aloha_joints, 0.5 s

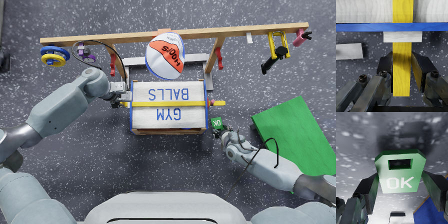R joints -48 37 -42 88 -108 10 -28, 362 -266 21, 49 9 -87, -18 98 0, 56. L joints 14 -42 44 -84 2 32 61, 447 209 169, 0 -16 -99, -100 -2 0, 22. Camera 155 -8 1213, 24 1 -97, 0 -100 -1
[0.249, -0.731, 0.772, -1.473, 0.037, 0.555, 1.070, 0.22, -0.830, 0.654, -0.741, 1.534, -1.885, 0.170, -0.489, 0.55]

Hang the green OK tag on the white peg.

[0.249, -0.731, 0.772, -1.473, 0.037, 0.555, 1.070, 0.08, -0.824, 0.578, -0.717, 1.669, -1.849, 0.209, -0.539, 0.43]
